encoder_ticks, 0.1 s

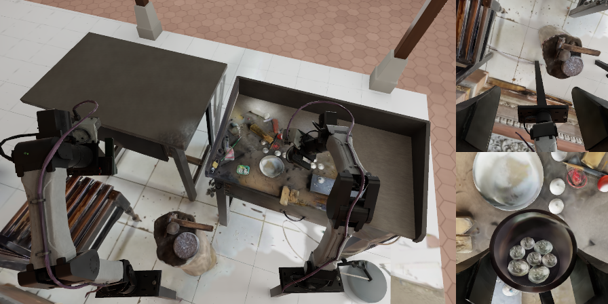R joints -8 114 93 -55 -33 -80, 433 -311 105, 28 51 -81, 95 -29 15, 76. L joints 10 85 111 -88 6 9, 275 347 317, 48 -2 -88, -1 -100 1, 87. Camera -83 -22 987, 52 -1 -85, -2 -100 0
1954,3343,3111,1417,1676,1139,76,2163,3019,3312,1052,2115,2153,87

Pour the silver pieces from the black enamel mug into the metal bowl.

1966,3365,3139,1380,1636,1100,34,2163,3019,3312,1052,2115,2153,87
